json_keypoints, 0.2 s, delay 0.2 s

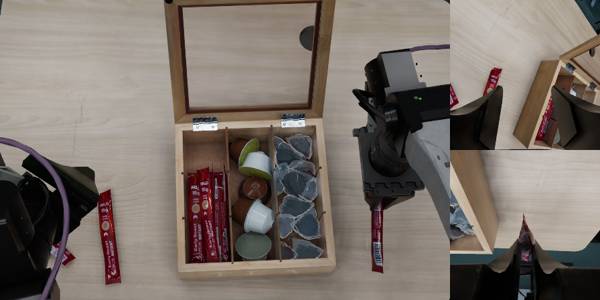R 301 -166 110, 0 1 -100, 6 -100 -1, 12. L 289 261 181, 81 6 -58, 44 -72 54, 60. Camera 48 45 1058, 32 1 -95, 3 -100 0
{"right": {"points": [300.7, -167.3, 229.7, 299.7, -150.2, 109.8, 301.7, -182.4, 109.5]}, "left": {"points": [191.0, 254.0, 250.2, 306.2, 232.3, 202.6, 271.1, 289.6, 159.0]}}

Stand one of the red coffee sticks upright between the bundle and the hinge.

{"right": {"points": [263.8, -129.1, 328.3, 307.8, -115.7, 216.6, 309.5, -144.5, 217.5]}, "left": {"points": [190.9, 254.0, 250.1, 306.2, 232.3, 202.7, 271.2, 289.6, 159.1]}}
